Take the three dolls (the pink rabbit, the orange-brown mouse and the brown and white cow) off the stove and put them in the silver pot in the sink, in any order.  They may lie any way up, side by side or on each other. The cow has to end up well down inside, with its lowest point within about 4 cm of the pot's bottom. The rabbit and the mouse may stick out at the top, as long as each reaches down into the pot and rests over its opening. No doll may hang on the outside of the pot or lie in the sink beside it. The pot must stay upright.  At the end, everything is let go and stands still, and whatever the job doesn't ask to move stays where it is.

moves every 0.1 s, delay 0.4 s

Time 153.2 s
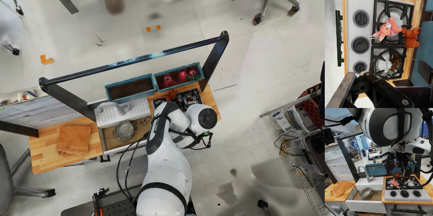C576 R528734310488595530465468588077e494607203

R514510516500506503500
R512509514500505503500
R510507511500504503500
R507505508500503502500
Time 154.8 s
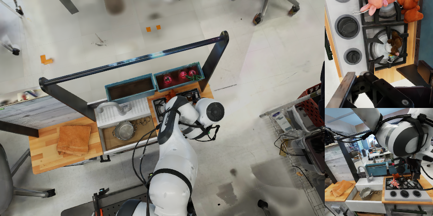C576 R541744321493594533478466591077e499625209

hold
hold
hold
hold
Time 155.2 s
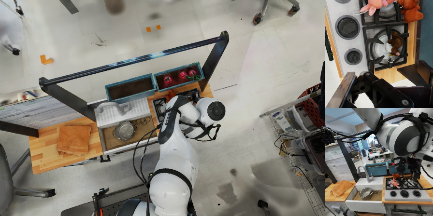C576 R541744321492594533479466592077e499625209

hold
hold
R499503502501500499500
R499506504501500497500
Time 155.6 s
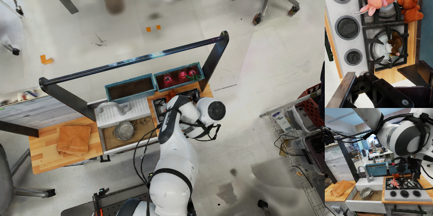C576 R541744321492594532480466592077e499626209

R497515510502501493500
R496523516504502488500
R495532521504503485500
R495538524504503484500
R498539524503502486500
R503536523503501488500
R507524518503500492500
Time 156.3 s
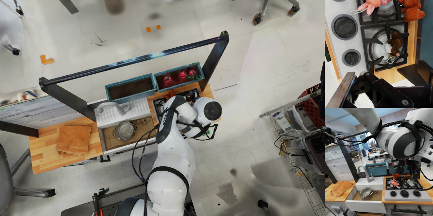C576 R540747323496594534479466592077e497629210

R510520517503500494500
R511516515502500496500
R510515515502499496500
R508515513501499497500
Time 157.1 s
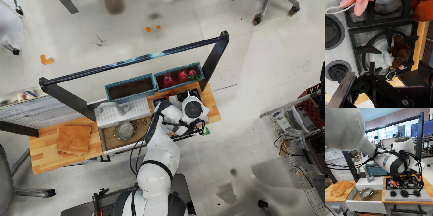C576 R539764331509593537478466591077e493651213

R505508507
R505508506
R505506505500499498460
R505503504500499498460
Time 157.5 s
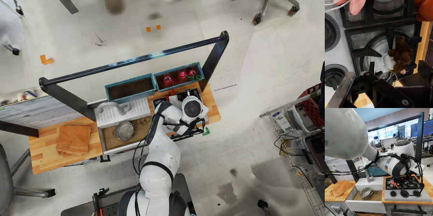C576 R539768333509593537478466591077e494658211

R505501503500500498460
R505500502500500498460
R504499501500500498460
R504499501500500498460
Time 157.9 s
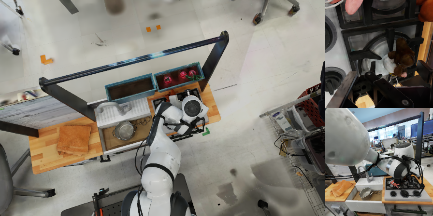C576 R539770334509593537478466591074e495662210

R504500500500500499465
R503500500500500499470
R502500500500500499470
R500500500500500500470
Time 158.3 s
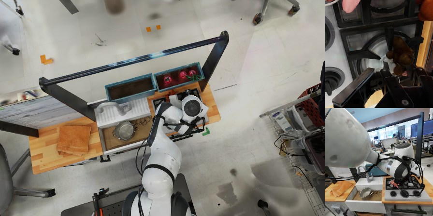C576 R540770334509592537477466591033e496664210

hold
hold
hold
hold
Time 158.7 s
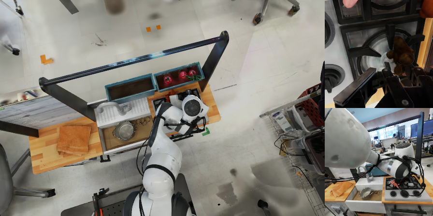C576 R541770334510592537477466591031e496664210

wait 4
R499495498
R498490496
R497477492
R496465487
R487451478499497500490
R478442469498495500490
R462454463496491500490
R450470457494488500490
R444486455494486499490
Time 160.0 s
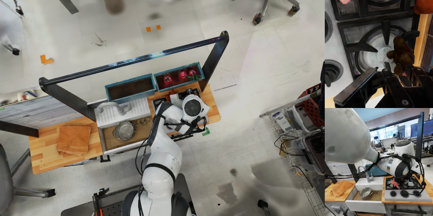C576 R542766335512592539477465591031e495658211

R458494460495489499490
R461499463496489498490
R462500466496488498490
R458501467496486497490
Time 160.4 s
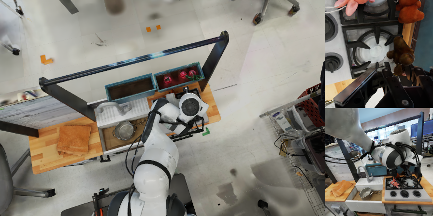C576 R536754333510592539472465589030e491641213

R467498473497489498490
R465497473497488497490
R464497472497486497490
R459498471497484497490
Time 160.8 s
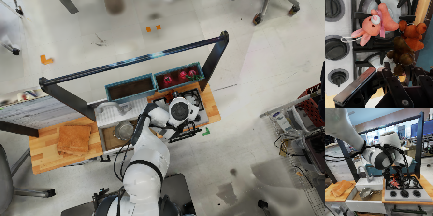C576 R523755326506593536462469587030e485633212

R469497474497488497490
R467497474497488497490
R465497473497486496490
R460498472497484496490
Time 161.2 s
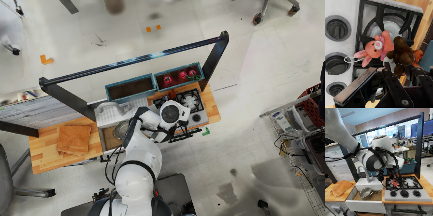C576 R510758321503594534451472583030e481629212

R470497475498488497490
R469497475498487497490
R467497474498486496490
R462498472497484496490
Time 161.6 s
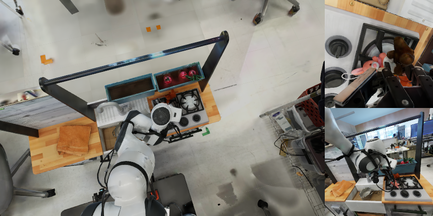C576 R499760318501595531441475577030e478627211

R471496476498488497490
R469497475498487497490
R468497475498486496490
R463498473497484496490
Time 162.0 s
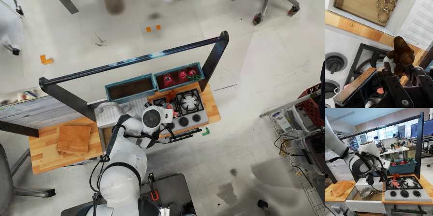C576 R488762314499596529432478570030e474625211

R472496477498488497490
R469497476498487497490
R468497475498486496490
R464498473497484496490
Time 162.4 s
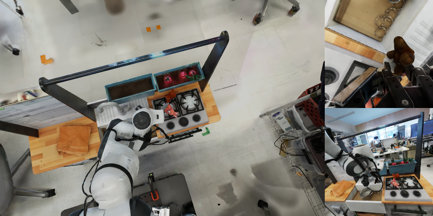C576 R479763310498596527426480564030e471624210

R472497477498488497490
R471497476498487497490
R469498476498486497490
R468498475497485497490
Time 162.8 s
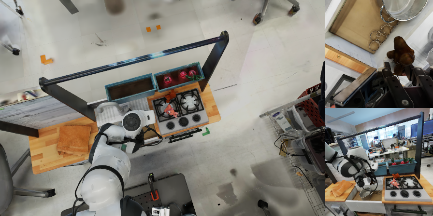C576 R467765306497597524417484554030e465624209

R473497477497487497490
R477497479497488497490
R481497480497490498490
R485498481497490498490
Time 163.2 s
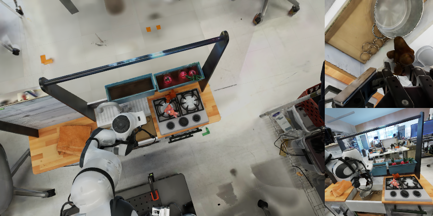C576 R456767302496598521412486545030e461624208

R488498482498491498490
R490498483498492498490
R492498484498493498490
R496497486498494498490
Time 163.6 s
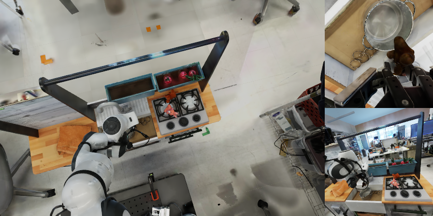C576 R447768299495598520408488537030e457624207

R496497486498494498490
R497498486498494498490
R496498486498494498490
R496498487498495498490
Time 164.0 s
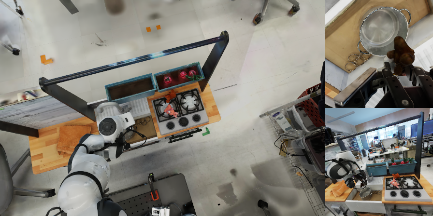C576 R443769298495598519406489533030e455624206

R498498488498495498490
R500497489499496499490
R503497490499496499490
R504497490499497499490
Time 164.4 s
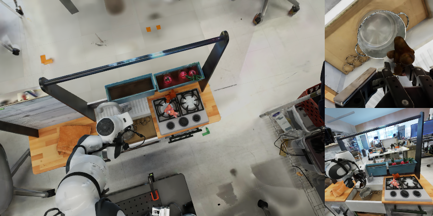C576 R441769296495598518405490530030e454624206

R504497490499497499490
R504497490499497499490
R503496491
R502495494
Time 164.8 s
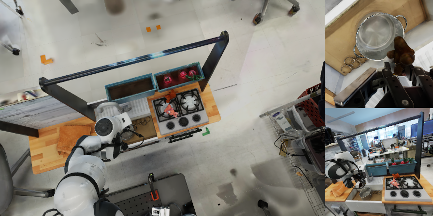C576 R439769296495598517405490529030e454624206

R501494496
R500495498
R500497499
hold
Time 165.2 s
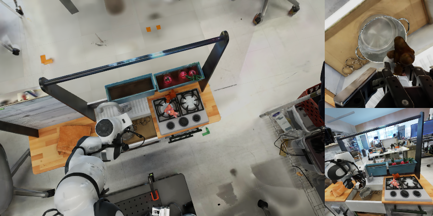C576 R440770294495599516404491527030e454623205

hold
R499502501
R499502502
R499501502
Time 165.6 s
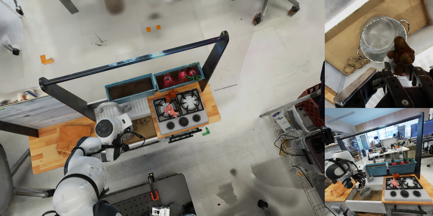C576 R441768293495599516404491526030e454622205

R500501502
R500501502
R500501502
R500502502
R500502502
R500506501500502500490
R500510501500504500490
R500522500500508501490
R499533501500512501490
R499544502500514502490
R497549505500513502490
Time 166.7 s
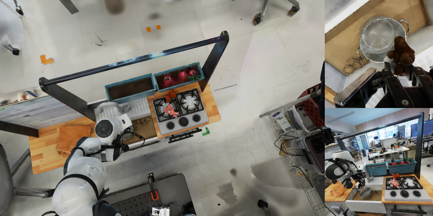C576 R440768293495599516404491526030e454621205

R497540507501510501490
R496536509501507501490
R495531510501505501490
R495529510501504501490
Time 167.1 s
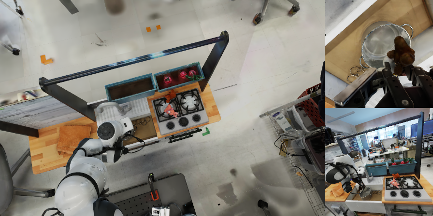C576 R441775291496599515407490536030e453626206

R495522510501503501490
R496521509501503501490
R496519509
R497517508
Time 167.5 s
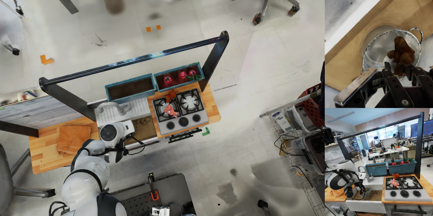C576 R441785290496599515409490540030e452635207

R497517507
R497514507
R498513507
R498513507
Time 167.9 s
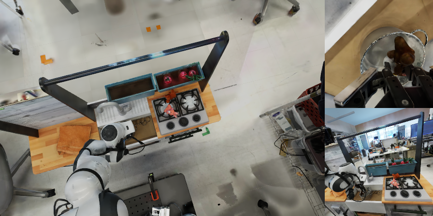C576 R441789291497599515409490541030e452640207

R498514506
R498512506
R499510506
R499507506
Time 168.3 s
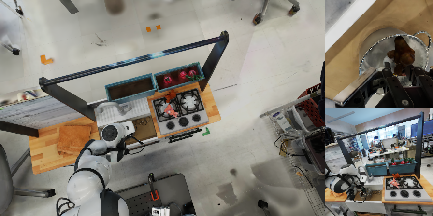C576 R441793291497599516409490541030e452643208

R499506506
R499505506
R499505506
R499505504
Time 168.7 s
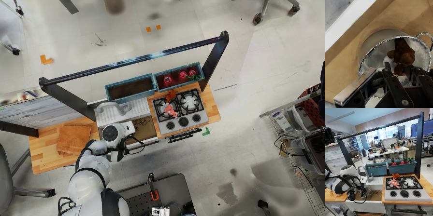C576 R441795291497599516409490541030e452645208

R500504503
R499503501
hold
hold
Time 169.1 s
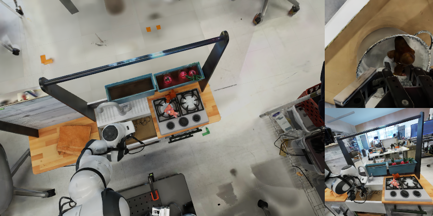C576 R440795292496599516410490542030e452646208

R499499499
R499499498
R500499498
R500499498
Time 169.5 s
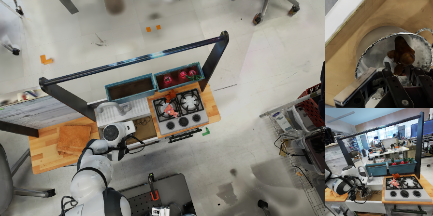C576 R441796293496598517410489543030e452648208

R501499498
R501499498
R500498498
R500498499
R500498499500500500520
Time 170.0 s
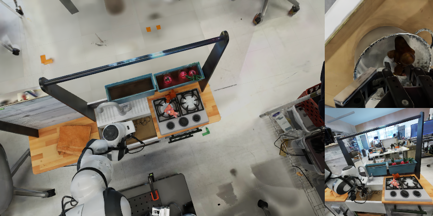C576 R440796293496598517410489543030e452648208

R500498499500500500520
R500498499500500500520
R500498499500500500513
R500498499
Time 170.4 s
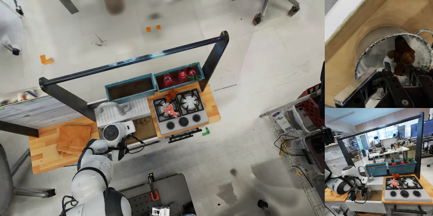C576 R440796293496599516410489543030e452648208

R500498499
hold
R501499498
R501500498
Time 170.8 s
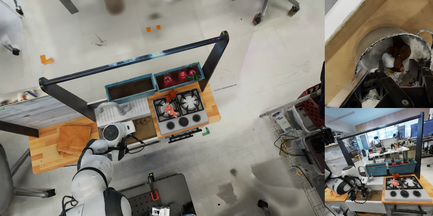C576 R440796293496599516410489543050e452648208

R501500498
R501500498
hold
hold
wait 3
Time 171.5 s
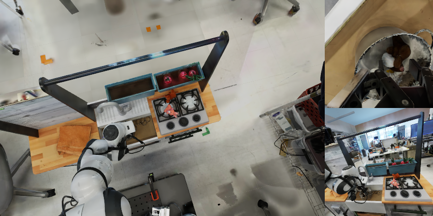C576 R440796293496599516410489543050e452647208

hold
R500494501
R500489501
R500474500
R500461500
R500444499
R500432497
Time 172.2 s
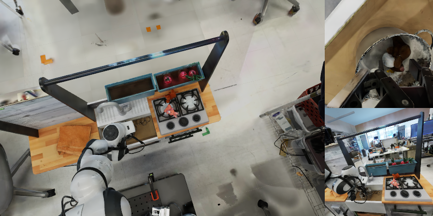C576 R440796292496599516410489543050e452647208

R503424494499498499500
R506420492498497499500
R521425494497491497523
R535432498497485496523
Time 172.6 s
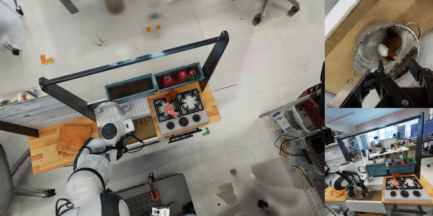C576 R440785295495598518411488543050e453638207

R546453502497481495520
R551471506498480495510
R545486507498482496500
R542495509499481496500
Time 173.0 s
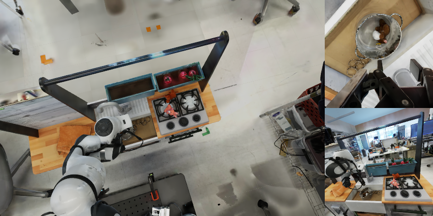C576 R440766296495598518410488542053e453621205

R539498512499479497500
R532498513499481498500
R534496517499481498500
R537494521499480497500
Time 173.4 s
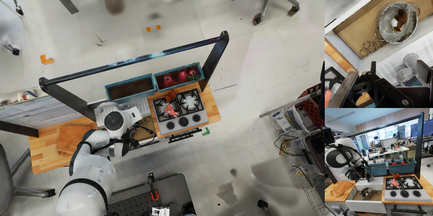C576 R455753297497599515404493526072e461610203

R533494522499481498500
R535495523499481498500
R537496524500480498500
R534498523500481498500
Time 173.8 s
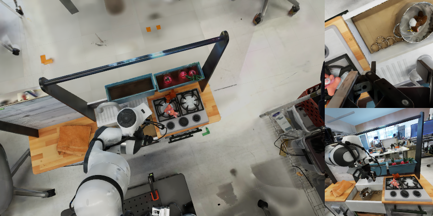C576 R468752298498599513400497507072e469610205

R536500524500481497500
R538501525500480497500
R534503525500481497500
R536504526500481498500
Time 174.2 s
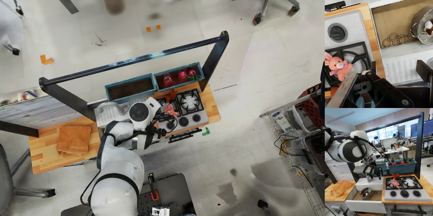C576 R480750302499599511401500489072e476610206

R536505526500481498500
R534506526500482498500
R525507523500487498500
R520507522500488498500
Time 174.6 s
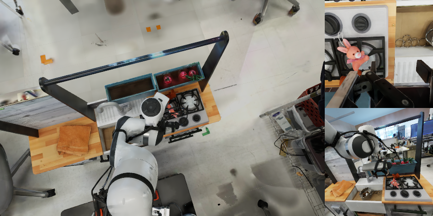C576 R492748305500599510404503472072e483611206

R515507521501489499500
R514507521501490499500
R514507519501491499500
R513507518500492499500
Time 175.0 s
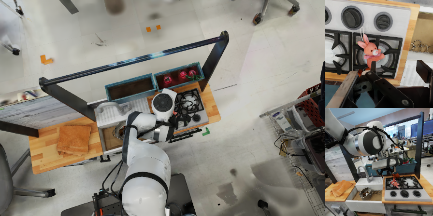C576 R501747307501600509409505459072e488613207

R511507517500493499500
R509507517501493500500
R509507517501493500500
R510508516501493500500
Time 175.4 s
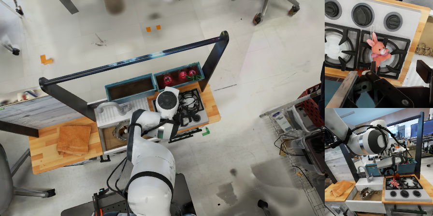C576 R506746310502600509413506452072e491615207

R508508515501495500500
R505508514501496500500
R502508513500497500500
R500508513500497500500
